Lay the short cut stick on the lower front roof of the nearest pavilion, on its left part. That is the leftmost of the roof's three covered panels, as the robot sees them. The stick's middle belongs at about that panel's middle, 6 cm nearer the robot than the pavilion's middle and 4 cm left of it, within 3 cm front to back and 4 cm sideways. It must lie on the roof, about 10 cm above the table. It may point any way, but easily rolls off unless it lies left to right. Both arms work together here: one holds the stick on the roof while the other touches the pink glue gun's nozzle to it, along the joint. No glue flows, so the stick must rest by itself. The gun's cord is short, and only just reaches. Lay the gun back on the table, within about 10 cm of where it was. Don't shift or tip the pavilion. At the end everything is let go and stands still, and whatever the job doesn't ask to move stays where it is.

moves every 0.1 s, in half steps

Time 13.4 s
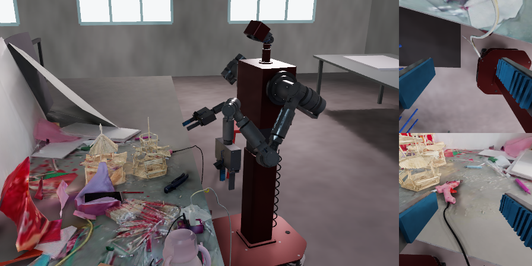C520 R477691791414540469467502594074e605650832 L526686601500600499463501593074e567657600

L489496506501504504495
R504506499 L478496516503508508495
R503506501 L475496520503510508500
R503502501 L475496520503512508500e505488479
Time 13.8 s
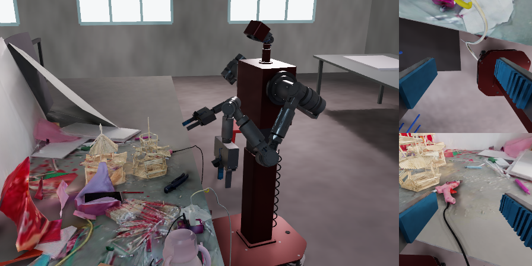C520 R477691791414540469467502594074e605650832 L523685602496600499468500595069e567656600

L475496520503512509500e508486474
L486498514502506506500
L484498514502506506495
L479496518503510508495
